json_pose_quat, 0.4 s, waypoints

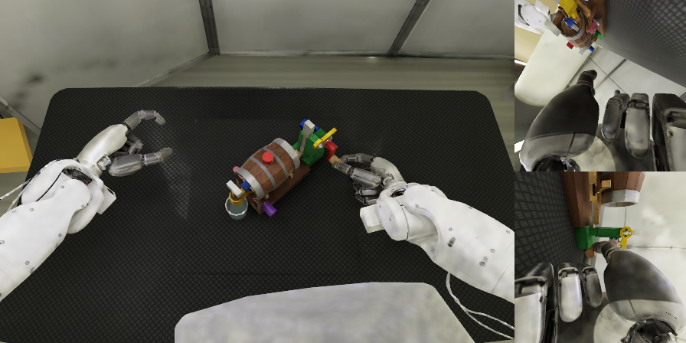R 538 -128 62, 41 83 -37, -48 54 69, 16, tips -37 -85 195, -35 -106 195, -18 -77 99, 1 -78 93, 19 -85 82. L 546 252 148, 29 -82 -49, 95 32 2, 60, tips -55 65 200, -54 135 201, -21 74 101, -1 77 95, 18 83 84. Camera 176 52 786, 42 0 -91, 1 -100 0
{"right": {"position": [0.538, -0.128, 0.062], "rotation": [0.317, -0.115, 0.819, 0.465], "gripper": 0.016, "thumb": [-0.037, -0.085, 0.195], "index": [-0.035, -0.106, 0.195], "middle": [-0.018, -0.077, 0.099], "ring": [0.001, -0.078, 0.093], "little": [0.019, -0.085, 0.082]}, "left": {"position": [0.546, 0.252, 0.148], "rotation": [0.414, 0.508, 0.699, -0.286], "gripper": 0.060, "thumb": [-0.055, 0.065, 0.200], "index": [-0.054, 0.135, 0.201], "middle": [-0.021, 0.074, 0.101], "ring": [-0.001, 0.077, 0.095], "little": [0.018, 0.083, 0.084]}}

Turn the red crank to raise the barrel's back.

{"right": {"position": [0.535, -0.123, 0.062], "rotation": [0.317, -0.116, 0.818, 0.465], "gripper": 0.000, "thumb": [-0.038, -0.085, 0.196], "index": [-0.035, -0.106, 0.196]}, "left": {"rotation": [0.415, 0.508, 0.699, -0.285], "gripper": 0.063, "index": [-0.053, 0.134, 0.201]}}
